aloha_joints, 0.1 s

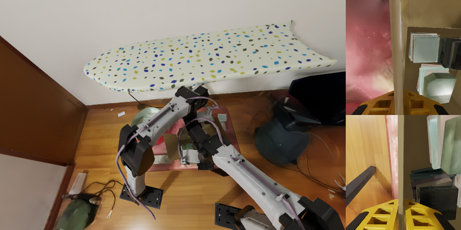R joints 42 89 62 -60 -4 -59, 193 -40 569, -2 8 -100, 98 18 -1, 3. L joints -30 115 105 -77 7 37, 336 17 619, -1 -13 -99, -92 -39 7, 2. Camera 59 2 1206, 49 19 -85, 20 -97 -11
[-0.516, 2.014, 1.834, -1.344, 0.131, 0.647, 0.02, 0.728, 1.557, 1.077, -1.056, -0.070, -1.022, 0.03]

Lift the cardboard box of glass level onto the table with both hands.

[-0.512, 2.018, 1.825, -1.347, 0.140, 0.647, 0.00, 0.728, 1.555, 1.065, -1.045, -0.090, -1.028, 0.00]
